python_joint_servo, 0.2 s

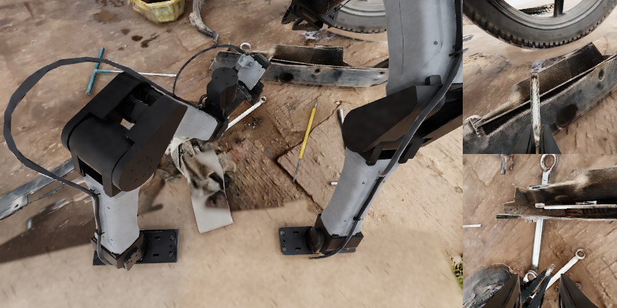R joints 3 126 143 -80 -19 20, 496 -160 276, 43 35 -83, -11 -90 -43, 29. L joints -35 126 62 59 6 10, 462 -105 155, 75 -66 -9, -66 -73 -16, 7. Camera 55 1 598, 33 -3 -94, -3 -100 2
right.servo_j([0.047, 2.194, 2.503, -1.388, -0.337, 0.344])
right.gripper.move(0.029)
left.servo_j([-0.607, 2.193, 1.077, 1.024, 0.109, 0.171])
left.gripper.move(0.007)

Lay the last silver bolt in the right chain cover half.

right.gripper.move(0.030)
left.servo_j([-0.619, 2.162, 1.149, 1.048, 0.076, 0.167])
left.gripper.move(0.000)
